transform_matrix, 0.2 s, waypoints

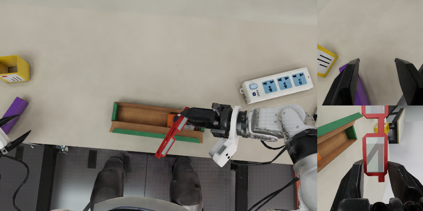R 249 -57 177, 5 91 -41, 17 40 90, 27. L 185 329 82, 68 -47 -57, -70 -64 -31, 42. Camera 132 -12 852, 19 3 -98, 14 -99 0
right matrix: -0.984 0.172 0.047 0.249 0.112 0.395 0.912 -0.057 0.138 0.903 -0.408 0.177; gripper: 0.027
left matrix: 0.219 -0.700 0.680 0.185 -0.609 -0.642 -0.465 0.329 0.762 -0.312 -0.567 0.082; gripper: 0.042

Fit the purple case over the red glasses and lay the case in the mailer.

right matrix: -0.984 0.171 0.047 0.249 0.111 0.394 0.912 -0.057 0.137 0.903 -0.407 0.177; gripper: 0.015
left matrix: 0.396 -0.618 0.679 0.180 -0.511 -0.763 -0.396 0.358 0.763 -0.191 -0.618 0.072; gripper: 0.043
